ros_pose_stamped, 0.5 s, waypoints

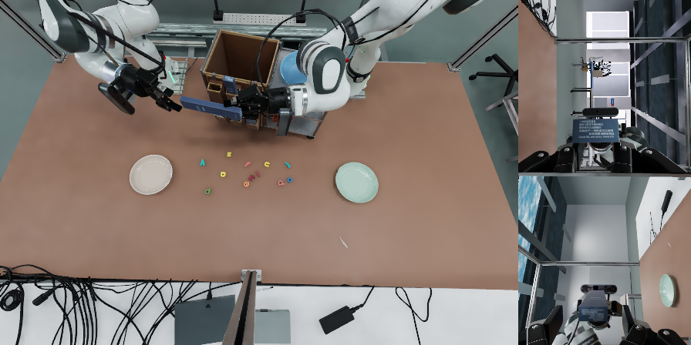R 445 -231 424, 47 88 0, 0 0 -100, 68. L 466 -67 429, 17 -98 0, 1 0 100, 33. Camera 837 26 930, -32 0 -95, -2 100 1
right_pose: {position: {x: 0.4446, y: -0.2307, z: 0.4239}, orientation: {x: -0.686, y: 0.174, z: -0.172, w: 0.685}}
right_gripper: {position: 0.0677}
left_pose: {position: {x: 0.4663, y: -0.0667, z: 0.4292}, orientation: {x: 0.704, y: 0.064, z: 0.060, w: 0.705}}
left_gripper: {position: 0.0333}

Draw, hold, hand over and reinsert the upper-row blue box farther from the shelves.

right_pose: {position: {x: 0.4450, y: -0.2317, z: 0.4240}, orientation: {x: -0.686, y: 0.174, z: -0.172, w: 0.685}}
right_gripper: {position: 0.0680}
left_pose: {position: {x: 0.4671, y: -0.0672, z: 0.4299}, orientation: {x: 0.704, y: 0.064, z: 0.060, w: 0.705}}
